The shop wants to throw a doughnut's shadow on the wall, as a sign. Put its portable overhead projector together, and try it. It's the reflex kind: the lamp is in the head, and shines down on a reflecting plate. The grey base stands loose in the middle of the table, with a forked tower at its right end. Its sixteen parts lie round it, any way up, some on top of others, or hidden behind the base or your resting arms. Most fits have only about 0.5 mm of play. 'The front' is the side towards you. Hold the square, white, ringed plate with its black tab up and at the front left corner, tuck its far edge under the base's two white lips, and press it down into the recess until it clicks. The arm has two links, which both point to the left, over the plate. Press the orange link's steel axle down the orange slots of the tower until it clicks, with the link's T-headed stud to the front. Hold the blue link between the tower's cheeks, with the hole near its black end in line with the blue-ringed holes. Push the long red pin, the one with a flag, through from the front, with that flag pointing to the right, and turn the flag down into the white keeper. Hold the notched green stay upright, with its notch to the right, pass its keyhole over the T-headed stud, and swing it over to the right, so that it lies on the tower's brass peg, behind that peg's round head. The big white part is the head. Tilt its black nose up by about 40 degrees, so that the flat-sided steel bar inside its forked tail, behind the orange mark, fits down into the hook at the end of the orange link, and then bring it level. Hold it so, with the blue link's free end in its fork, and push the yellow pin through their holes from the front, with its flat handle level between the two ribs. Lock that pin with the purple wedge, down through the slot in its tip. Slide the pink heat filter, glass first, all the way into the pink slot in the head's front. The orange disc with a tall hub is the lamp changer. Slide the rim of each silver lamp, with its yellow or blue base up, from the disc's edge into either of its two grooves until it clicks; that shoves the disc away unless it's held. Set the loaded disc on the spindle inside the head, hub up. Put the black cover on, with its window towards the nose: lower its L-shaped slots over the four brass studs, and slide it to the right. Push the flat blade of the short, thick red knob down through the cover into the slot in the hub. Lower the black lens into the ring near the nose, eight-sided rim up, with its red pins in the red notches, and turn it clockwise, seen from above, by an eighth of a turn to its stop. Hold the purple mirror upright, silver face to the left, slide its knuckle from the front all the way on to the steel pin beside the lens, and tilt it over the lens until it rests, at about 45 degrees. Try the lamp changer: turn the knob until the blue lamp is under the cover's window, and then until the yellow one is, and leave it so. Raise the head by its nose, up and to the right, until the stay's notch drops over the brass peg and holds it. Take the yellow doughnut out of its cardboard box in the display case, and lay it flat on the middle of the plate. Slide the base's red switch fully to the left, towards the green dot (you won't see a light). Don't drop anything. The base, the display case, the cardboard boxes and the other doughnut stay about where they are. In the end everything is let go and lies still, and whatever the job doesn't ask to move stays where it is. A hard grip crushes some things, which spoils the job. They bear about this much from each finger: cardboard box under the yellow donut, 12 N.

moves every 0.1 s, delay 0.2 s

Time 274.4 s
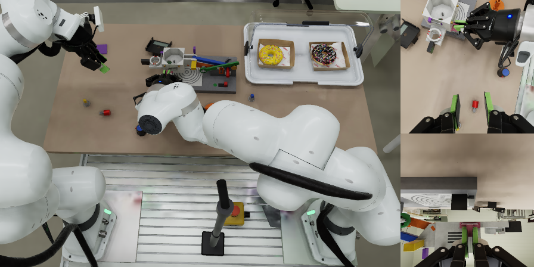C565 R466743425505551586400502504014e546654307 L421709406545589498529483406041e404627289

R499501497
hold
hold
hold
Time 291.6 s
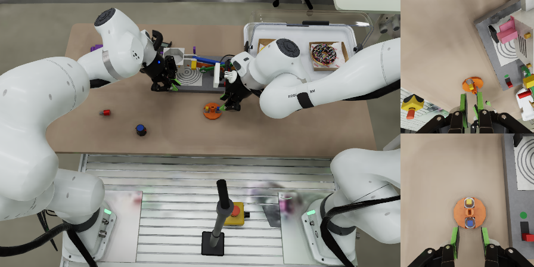C565 R515749393456590503505499600037e629635335 L475732402546589498540481589018e407626300

R495497501499499494500 L472480507505510501500
R497498500500500496500 L483489503502506501500
R496499500500500496500 L485491502502505501500
R497500499500500496500 L486490504503507502500
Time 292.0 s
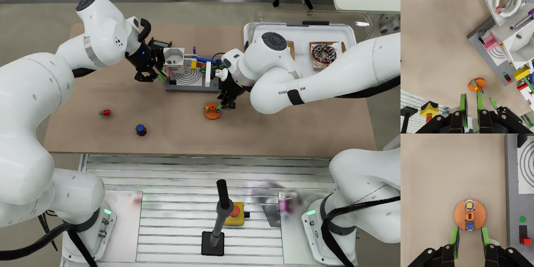C565 R512747394465594502503499600037e622633333 L463723405545589498554475581018e405626297

R496499500500500495500 L481486505503506502500
R497500500 L488492502501503501500
R499501500499500498500 L493496501501503501500
R500500501 L492496501502504501500
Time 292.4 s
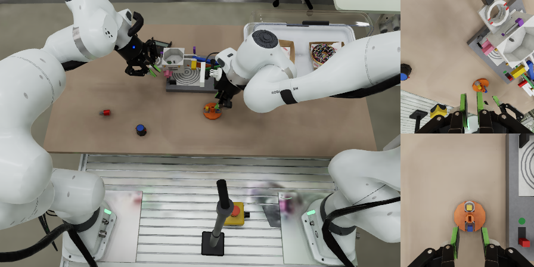C565 R511747393470595502503499600037e618632332 L459720407543590498560473575018e404626296

R498499500499500498500 L490494502501503501500
R497499498 L491495501501502501500
R498500499500500498500 L493496501501502501500
L493496501501502501500
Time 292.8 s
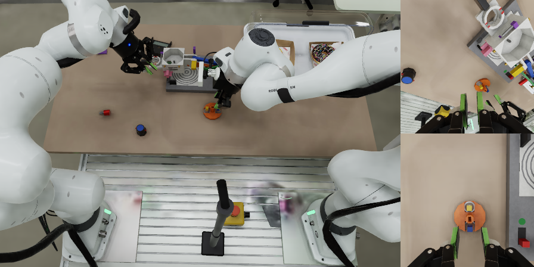C565 R511747393472596501503500600037e616632332 L456718408543590498564472572018e404626296

R499500500500500498500 L492495500501503500500
L492496500
L495498500
L498500499
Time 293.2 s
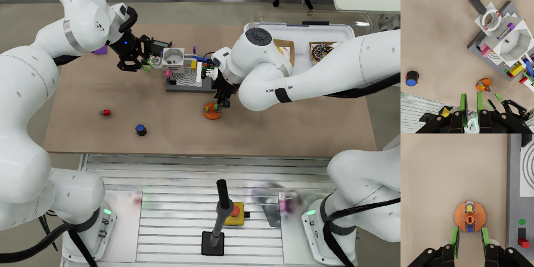C565 R510746394474596501503500600037e615632332 L454716409543590498566470569018e404626296

hold
hold
hold
hold
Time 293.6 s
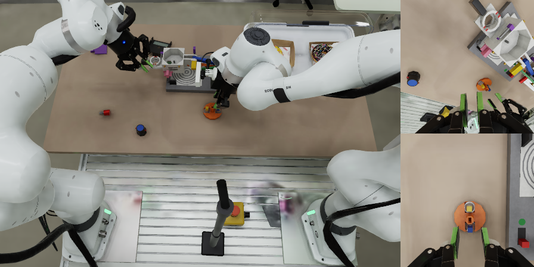C565 R510747393474597501503500600037e614631332 L453716409543590498566470569018e403626296

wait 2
R497511500
R495519500
R493522500
R495511501
R498509502
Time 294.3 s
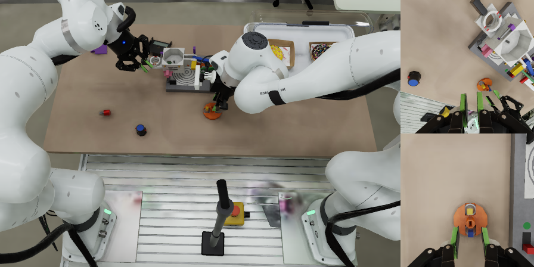C565 R509751393474597501503500600037e610631332 L453716409543590498566470569018e403626296

R498509501
R496511499
R496509499
R498508501
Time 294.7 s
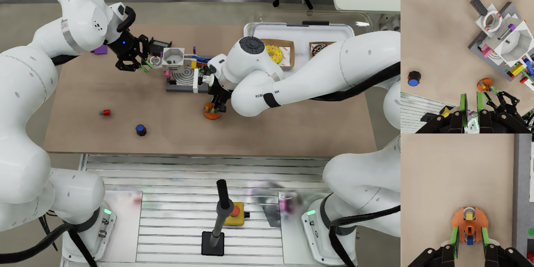C565 R508756393474597501503500600037e607632334 L453716409543590498566471569018e403626296

R497508501
R497507501
R497507500
R498504500
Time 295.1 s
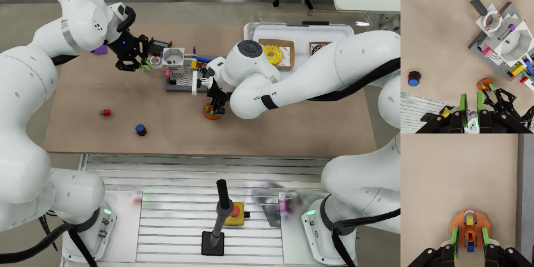C565 R507759393474597501503500600037e605633336 L453716409543590498566471569018e403626296

hold
hold
hold
R500500500500500499462
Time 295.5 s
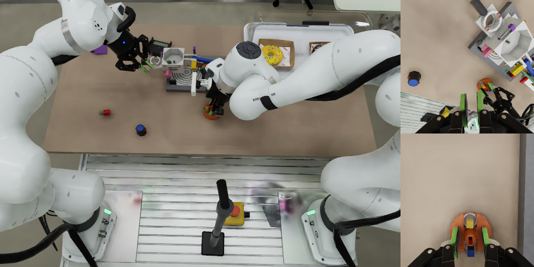C565 R507760393474597501503500600037e605634337 L453716409543590498566471569018e403626296

R500500500500500499462
R500500500500500500466
R501500500500500500476
R501500500500500500484
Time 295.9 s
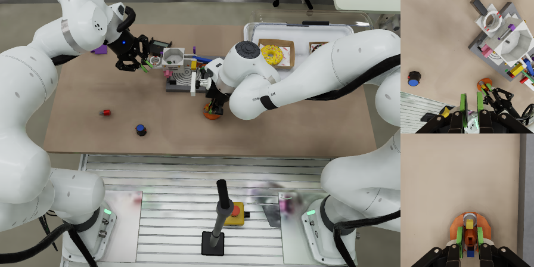C565 R506760393474597501503500600016e605634338 L453716409543590498566471569018e403626296

R501500500500500500484
R501500499500500500484
R501493499 L493498500
R500485500 L487497499500499501500
R498473503499504499490 L478495497499499500500
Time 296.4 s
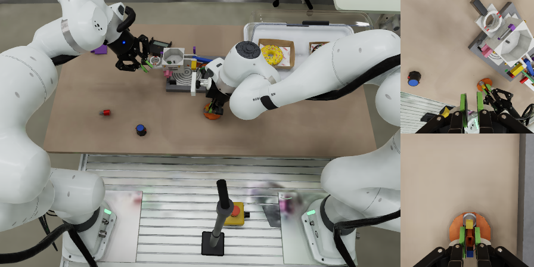C565 R507759393474597501503500600016e605633336 L453716409543590498566471569018e403626295

R497467503499508498490 L476494496499498500500
R495465505499512498490 L475494497
R494467506499514497490 L477495496499499500500
R492468508498515498490 L479496496498498500500
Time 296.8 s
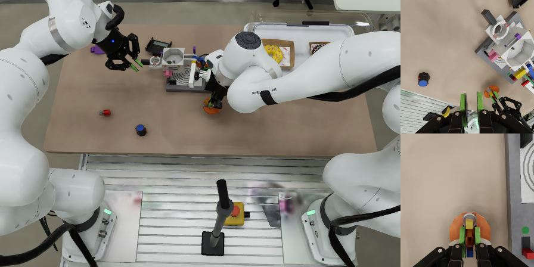C565 R506749395476597502511500599016e605631331 L444714408542591499564471571018e403627293

R492467509499515497490 L478496497
R491468510499515498490 L481495497499499500500
R490469510499515498490 L482495497
R487472513499515498490 L483496498499499500500
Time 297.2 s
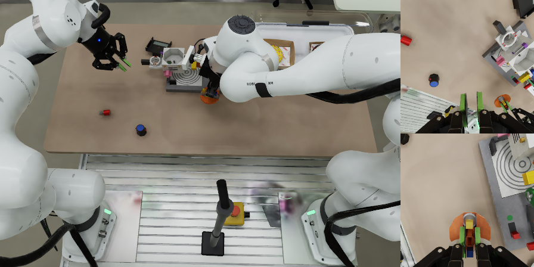C565 R503735399480598506535501594016e601629324 L434712407542591498562473574018e402627291

R486475516500515497490 L484496498
R481479520500515498490 L486496498499499499500
R477482520500515499490 L487496498
R478490524500514499490 L488497499499499500500
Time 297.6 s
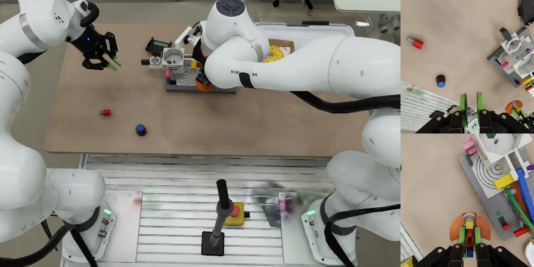C565 R499726405484598509553501585016e590629317 L428711407542591498561474575018e402627290

R478490524499514500490 L489497499
R477492525499515500490 L491497498
R475497524500515499490 L491497498
R473500524501515499490 L492497499500499499500
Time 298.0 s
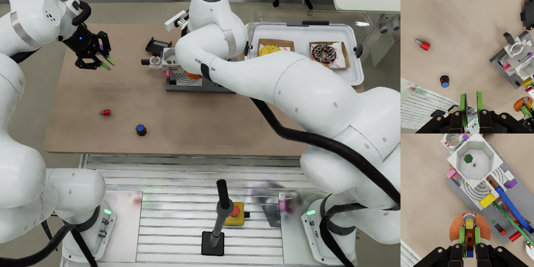C565 R491722415488599512571500571016e567637309 L424710406542591498560474576018e402627290

R475497524500514500490 L492497499
R476495525500514500490 L494498499
R475497524501515499490 L495499499
R483498514501509499490 L497499500
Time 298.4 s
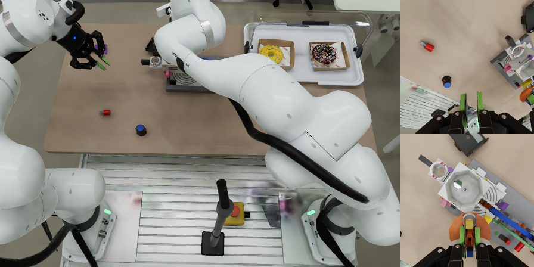C565 R481722427493599515586498551016e552649315 L420708406542591499558474577018e401627289

R485499511500507500490 L497499499
R486497512500509501490 L498499500
R484498516501508500490 L498499500499500500500
R488501509501504500490 L498499500
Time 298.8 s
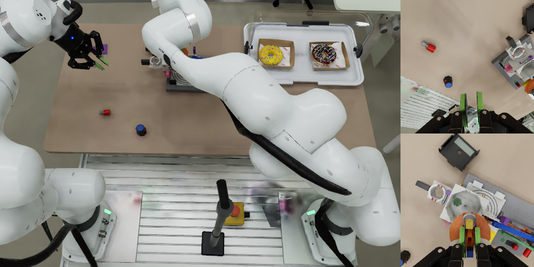C565 R476722432496598517592497540016e547656321 L419708406542591499559474577018e401627289

R491501504501509501490 L498499500
R494501502501514501490 L498499500
R494503503502510500490
R495505502502510500490
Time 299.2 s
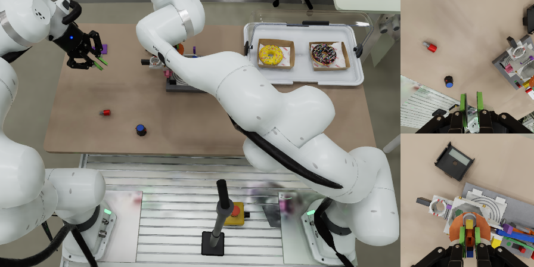C565 R472723437498598519597497524016e544662326 L418708406542591498558474577018e401627289

R497503500502512501490 L499500500
R498503499502511501490
R497504498502511501490
R498504499502512501490
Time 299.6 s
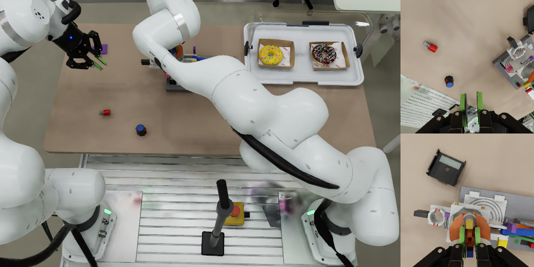C565 R472726438502598522600496509016e542665326 L418708406542591498558474577018e401627289

R498504499502511501490 L500500501
R497502499502506500490 L500500500
R497499499
R498497499
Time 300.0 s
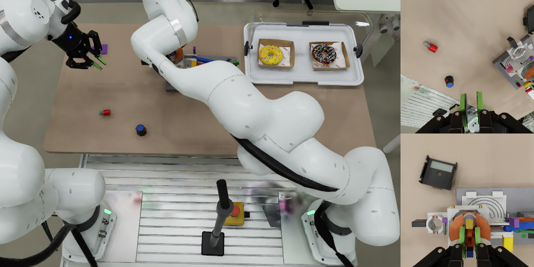C565 R472728438504597523600497495016e541666325 L418708406542591498559475577018e401627289

R498498499
R498498499
R498498499
R498499499
hold
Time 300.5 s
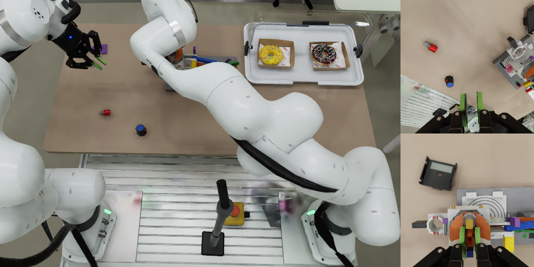C565 R472728438504597524600497494016e541667325 L418708406542591498559475577018e401627289

Re509489506
Re518480513
R500498501e525475520
R501498501e526479522
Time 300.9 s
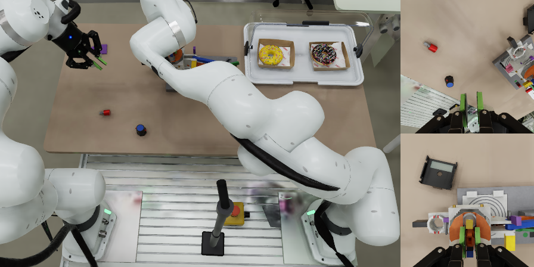C565 R471728437505597524600497494016e542665326 L418708406542591498559475577018e401627289

R497498502e527482525
R497489504502500502490e531481528
R500482504502500503490e530482525
R499482504503500502490
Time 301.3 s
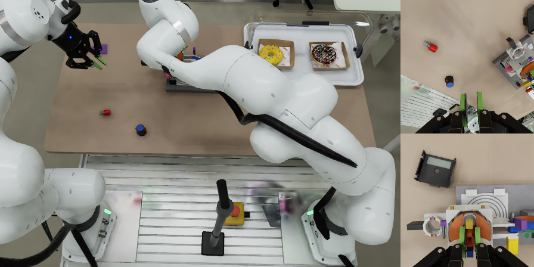C565 R471732436506597522600495494016e549660334 L418708406542591498559475577018e401627289

R497485500503499501490
R495487499
R498489501
R496496497
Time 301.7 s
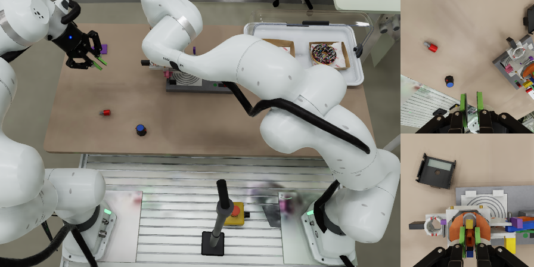C565 R472730438505597523600496494016e554657338 L418708406542591498559475577018e401627289

R489501489
R488501489
R496499496
hold
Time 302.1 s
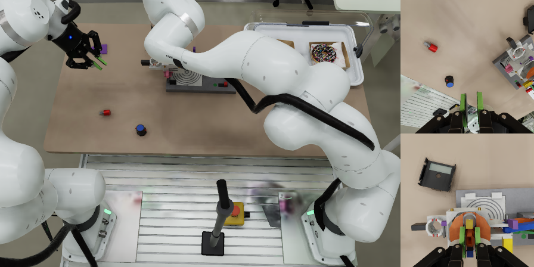C565 R472728438504597524600497494016e556656339 L418708406542591498559475577018e401627289

R497500498
R497501497
hold
hold
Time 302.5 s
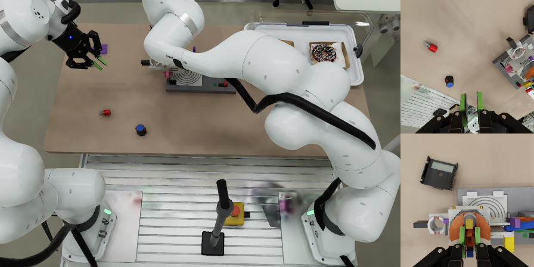C565 R471728437504597524600497495016e556656339 L418708406542591498559475577018e401627289

hold
R500502500501500500490
R499505499
R499507498501500499490
R500507498e492502490
R500506500e490503489
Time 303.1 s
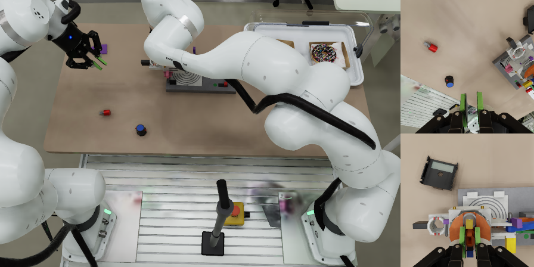C565 R471729437504597524600497495016e556656338 L418708406542591498559475577018e401627289

R499507499
R500507500
R502507501
R500508499e493503491
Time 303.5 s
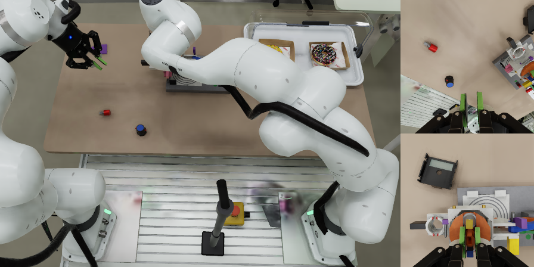C565 R471732437505597525600496495016e553657336 L418708406542591498559475577018e401627289

R499507499e490504489
R499506499
R500507500
R500507501
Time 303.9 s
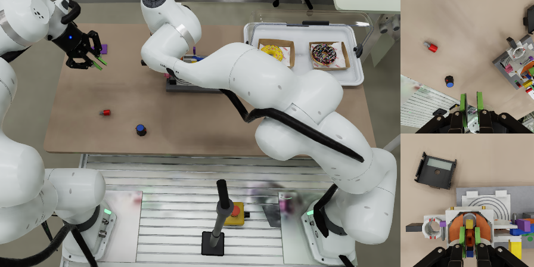C565 R471735437505597525600496495016e551658334 L418708406542591498559475577018e401627289

R499507500
R499507499e494503494
R500507499e494503493
R499506499
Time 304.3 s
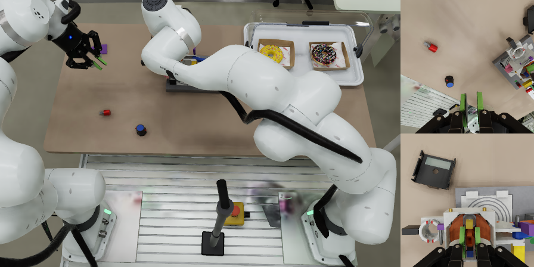C565 R472737437505597525600496494016e550659333 L418708406542591498559475577018e401627289

R500507500
R500507501
R500508500
R500505500
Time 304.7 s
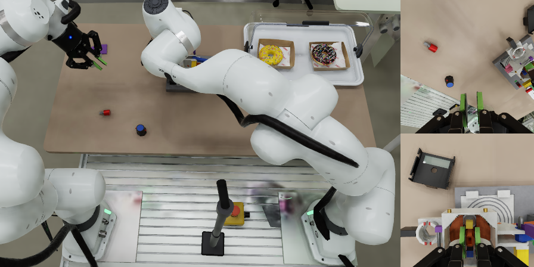C565 R472740437505597525600496494016e549660332 L418708406542591498559475577018e401627289

hold
R500500500
hold
hold
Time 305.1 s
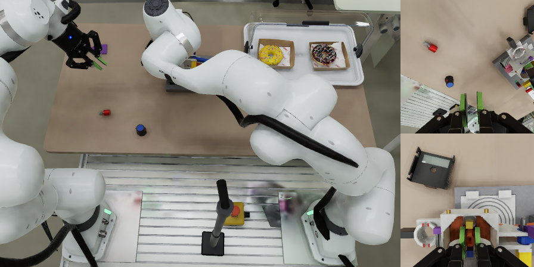C565 R472741437505597525600496495016e548660332 L418708406542591498559475577018e401627289

hold
hold
R500500500500500500514
R500500500500500500509
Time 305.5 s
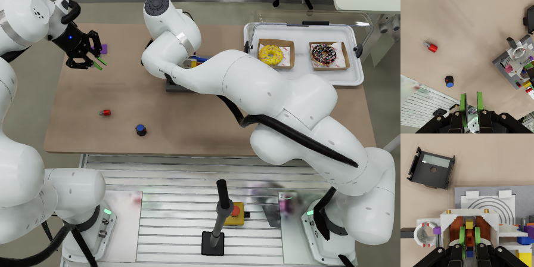C565 R472741437505597525600496495016e548660332 L418708406542591498559475577018e401627289

R500500500500500500509
hold
hold
hold
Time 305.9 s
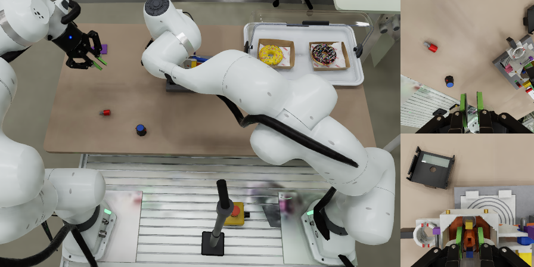C565 R472741437505597525600496495025e549660332 L418708406542591498559475577018e401627290

R499492498 L502502506500502501507
R499484496 L504505512501504502507
R504474491 L507509521501507503505
R509471490501502499500 L507511524502508503500
R520478488501504500500 L508511526502509504500
R528486488500504500500 L508511526502509504500
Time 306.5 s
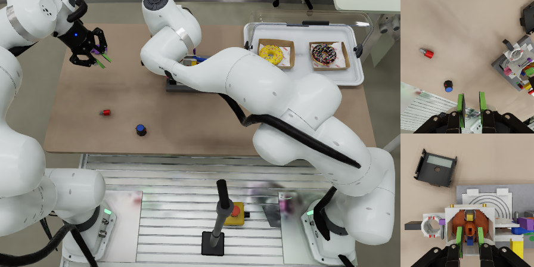C565 R472732435504597525600497494025e551655330 L421711412539592496566475571026e401626297

R534493489500504501500 L509511526501509504500
R534493490501504501500 L508511527501509504500
R533495489501504501500 L508511527501509504500
R533496489501504501500 L509511526501510503500
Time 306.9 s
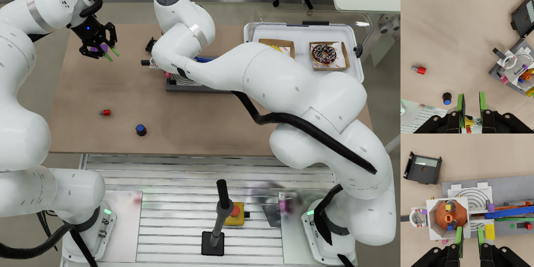C565 R483727431505597524599498489025e558646325 L424715421534594495575477563026e402626307

R534496490501505501500 L508512526501510503500
R534496489501505500500 L508511527501509503500
R533496489501504500500 L509510527500509504500
R533496490501504501500 L509511526500510504500
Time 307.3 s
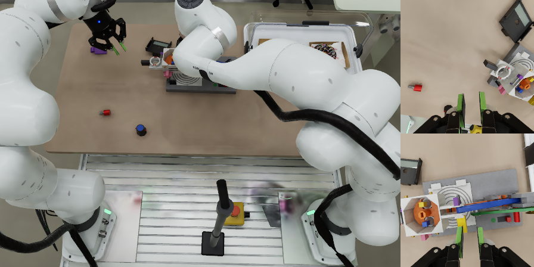C565 R496725426505597525598500482025e570637320 L428720431528596492583479551026e403627320

R534497490501504501500 L508511526500510503500
R534496490501504501500 L508511526500509503500
R533496490501504501500 L508511526500509503500
R533496490501504501500 L509511526499510503500
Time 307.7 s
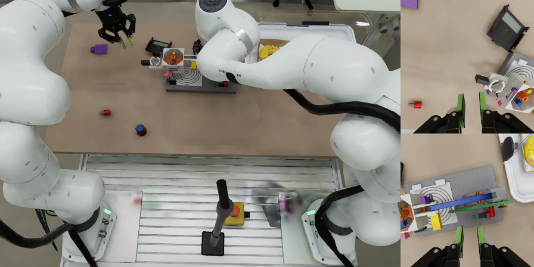C565 R510724422505597525597501476025e584631318 L433725442522597490591483539026e405631333

R533496489501504501500 L509511526499510503500
R532496489501504501500 L508510527499510503500
R533496490500504501500 L509511526499510503500
R534496491500504501500 L508511526499510503500
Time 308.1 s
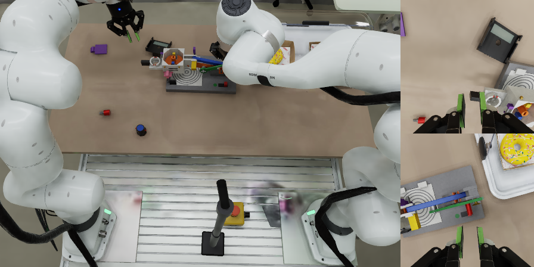C565 R523722417505597525596503471025e601627318 L437730452516598487596487526026e407637345

R534496490501505501500 L507511526499509502500
R533496489501505501500 L508511526499509502500
R533496489501504500500 L507512525498510503500
R533495491501504500500 L508513525498510503500
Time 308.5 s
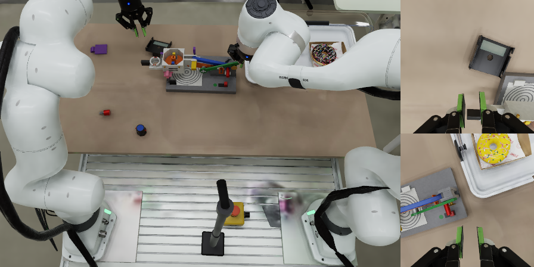C565 R536720413504597525593505464025e618627317 L441735462511598485599491512026e410645357

R533495490501504501500 L507513522498511503500
R533496489501504501500 L505514519498512502500
R532496491501504501500 L502511510498512503500
R525497492501503500500 L500508505498511502500
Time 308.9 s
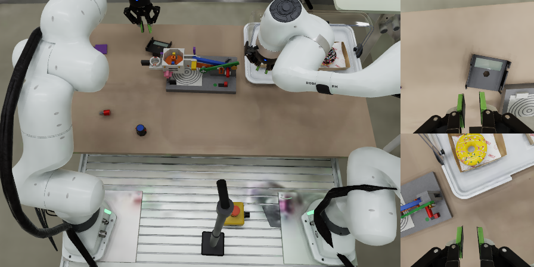C565 R552718408504597525591507458025e633630311 L445741472503598482600496494026e414657368

R520497494501503500500 L498505501498510502500
R511499496 L498502501498505501500
R510498497 L499504501498504501500
R510499497500501500500 L499504500499505501500
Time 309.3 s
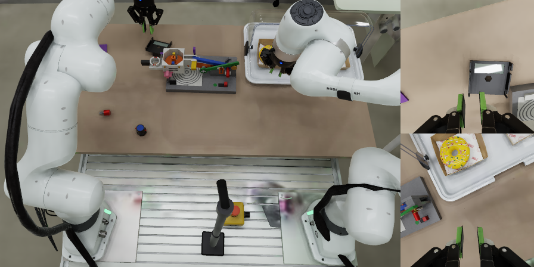C565 R559717406504597525589508455025e641632307 L445744473498598480598498482026e416663372

R512498497 L498504500499505501500
R510498498501501500500 L499504499499504501500
R508499498 L498504500499504500500
R507499498501502499500 L499503500499504500500
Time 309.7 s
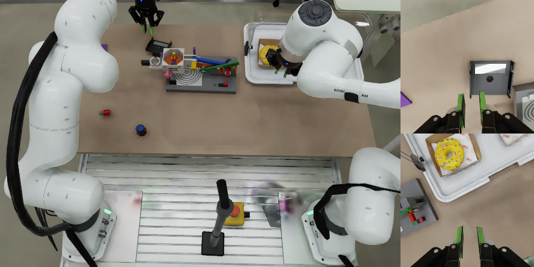C565 R563717404504597525588508454025e645634304 L445745473495598479597500475026e417665373

R508499498 L498503500499503500500
R508499498 L498503500498503501500
R505499499 L499502500
R503499500
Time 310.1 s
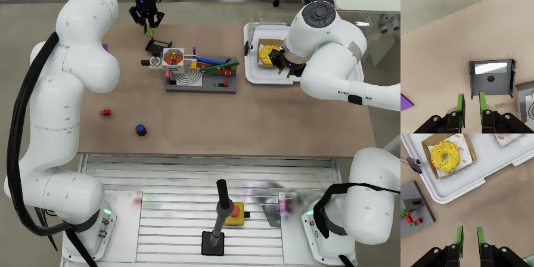C565 R565716403505597525588508452025e646635302 L445746473493597478596500471026e417666374

hold
L498500500
hold
hold
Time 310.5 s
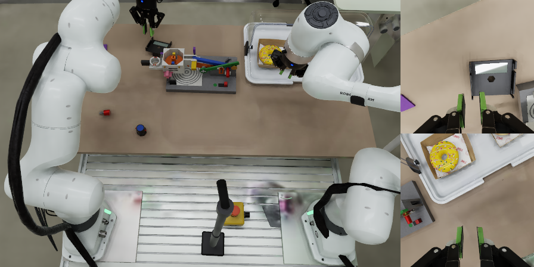C565 R566716403505597525588508452025e647635302 L445746473493597477596500470026e418667374

hold
hold
hold
hold
